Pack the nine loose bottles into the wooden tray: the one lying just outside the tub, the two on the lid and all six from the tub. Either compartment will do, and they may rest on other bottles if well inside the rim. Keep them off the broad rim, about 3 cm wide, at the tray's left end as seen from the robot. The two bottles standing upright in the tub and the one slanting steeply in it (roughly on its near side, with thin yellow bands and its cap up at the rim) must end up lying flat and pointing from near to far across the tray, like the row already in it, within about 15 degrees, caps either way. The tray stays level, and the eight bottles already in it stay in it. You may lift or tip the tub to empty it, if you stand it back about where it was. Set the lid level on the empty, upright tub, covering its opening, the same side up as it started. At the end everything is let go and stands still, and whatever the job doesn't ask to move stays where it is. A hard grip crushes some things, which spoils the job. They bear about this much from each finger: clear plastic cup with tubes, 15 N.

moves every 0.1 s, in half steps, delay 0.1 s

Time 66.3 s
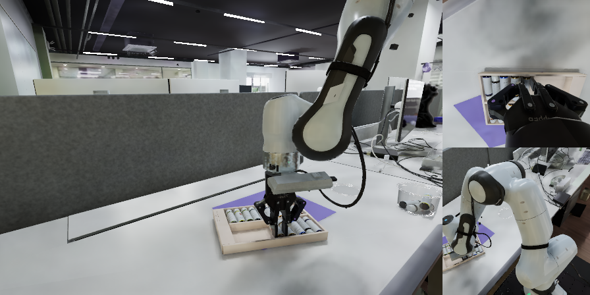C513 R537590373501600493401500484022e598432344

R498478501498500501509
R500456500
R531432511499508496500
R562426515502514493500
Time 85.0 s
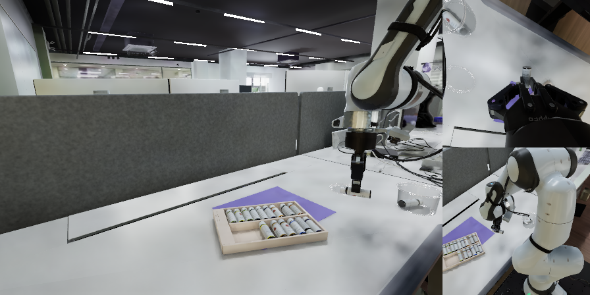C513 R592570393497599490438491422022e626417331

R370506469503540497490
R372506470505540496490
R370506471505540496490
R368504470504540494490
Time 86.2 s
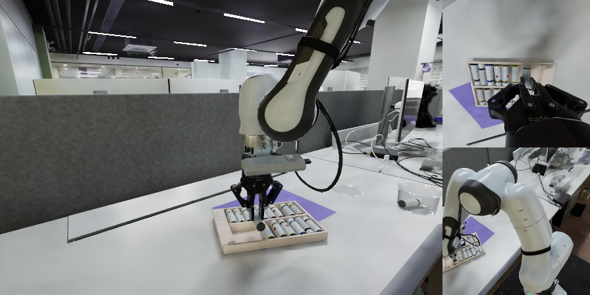C513 R522581376501600498401500484022e588429334

R499502503
R499490503
R501494497
R501498496
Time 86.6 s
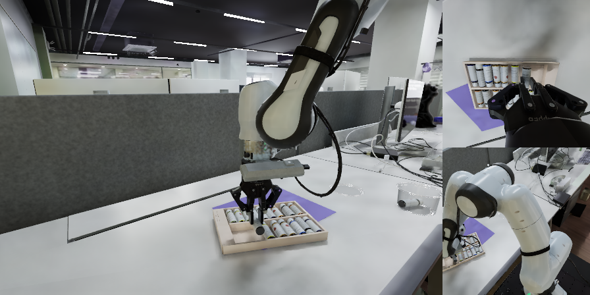C513 R522582377501600498401500484022e587431334

R499496496
R499496498
hold
hold
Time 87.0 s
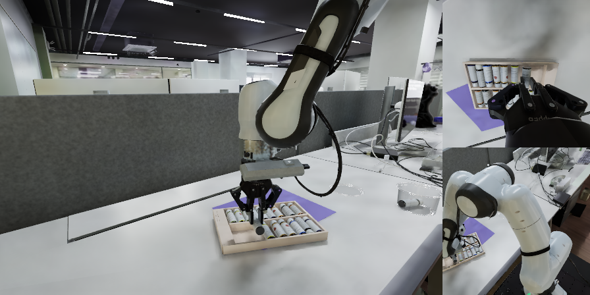C513 R522582376501600498401500484022e587430334

hold
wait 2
R500508500503500501490
R500514500
R500524500
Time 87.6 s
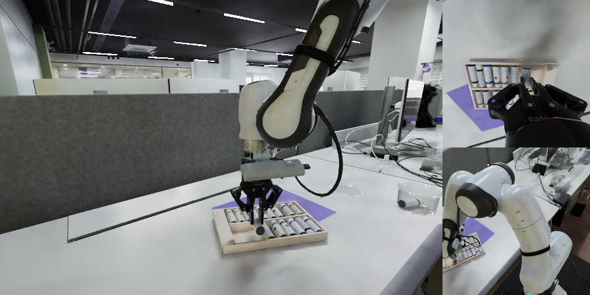C513 R522582376500600498401500484022e586431334

R499526503
R499524504
R501526504
R508524504
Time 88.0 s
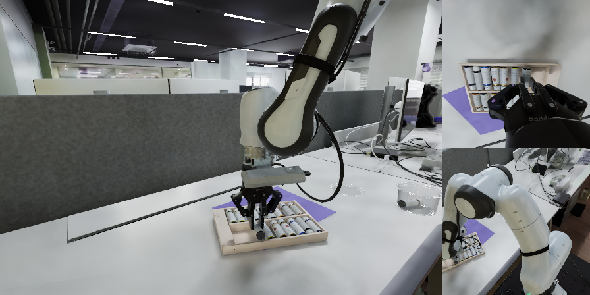C513 R523587376500600499401500484022e585433335

R512516504
R510502505
R504500501
hold
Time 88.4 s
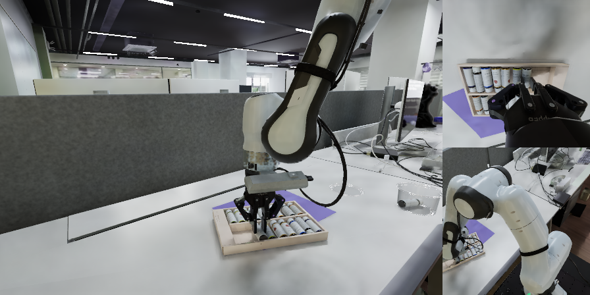C513 R524589377500600499401500484022e585434336

hold
hold
hold
R501500502502500499514
R501500502502500499509
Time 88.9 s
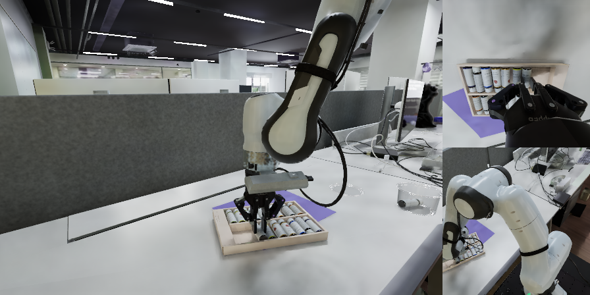C513 R524589377500600499401500484022e585433336

R501478502502500499509
R502454499
R541442510501488497500
R577450517501474497500
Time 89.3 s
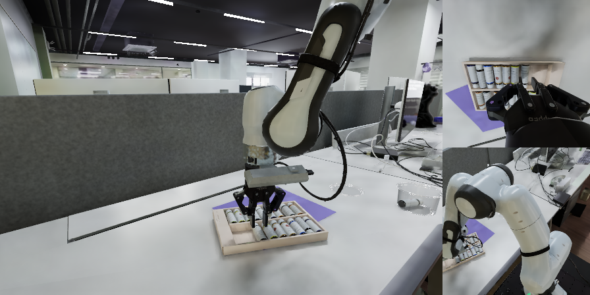C513 R525583377501600501402501482030e587430334

R616476532502466499500
R625490535504460499500
R627496534503458497500
R625494535505458496500
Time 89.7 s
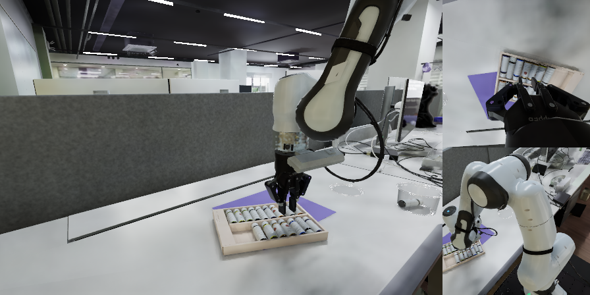C513 R548578384502600503409503458030e599423333

R626492537506460498500
R629494535506460498500
R629494535504458499500
R628492536505458496500
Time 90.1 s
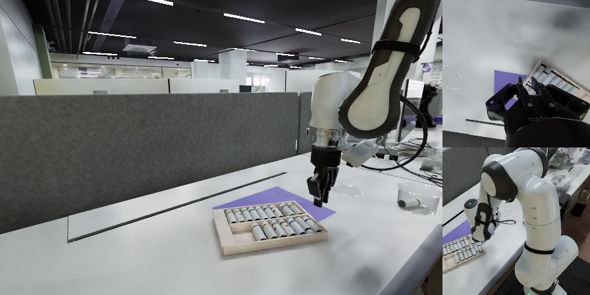C513 R575576391503600507426507433030e611419333

R626492537505458496500e552492500
R625494535505458496500
R626494537504460499500
R628494538504460499500
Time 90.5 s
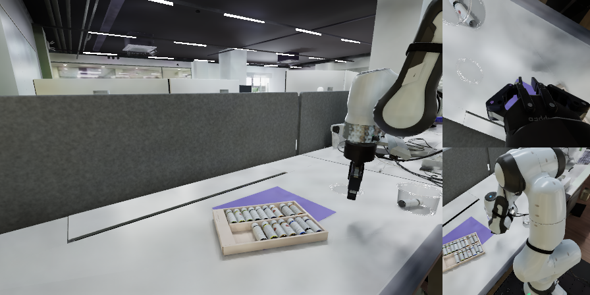C513 R604575400503599512454512412030e624418333

R628494538505458496500
R622496538505458496500
R622496538503458497500
R626496539504458499500
